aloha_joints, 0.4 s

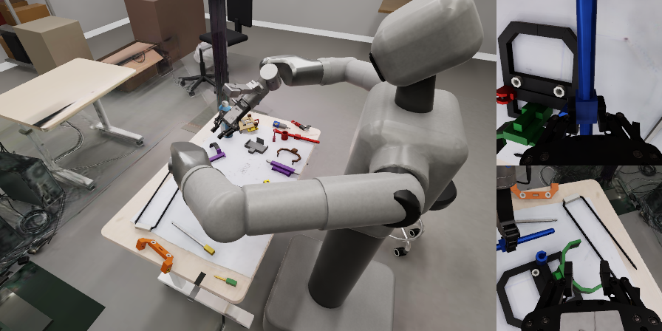R joints 70 47 -72 -100 52 34 21, 514 -13 292, 44 71 -55, 90 -37 24, 28. L joints -93 32 119 -73 4 -47 -44, 448 136 106, -11 -32 -94, -15 94 -30, 20. Camera 95 614 844, 32 -65 -69, -90 -44 0
[-1.619, 0.564, 2.085, -1.271, 0.076, -0.816, -0.770, 0.28, 1.219, 0.817, -1.248, -1.753, 0.900, 0.598, 0.373, 0.41]

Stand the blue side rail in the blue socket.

[-1.591, 0.616, 2.032, -1.166, -0.172, -0.935, -0.763, 0.00, 1.075, 0.967, -1.121, -1.918, 0.850, 0.344, 0.300, 0.50]
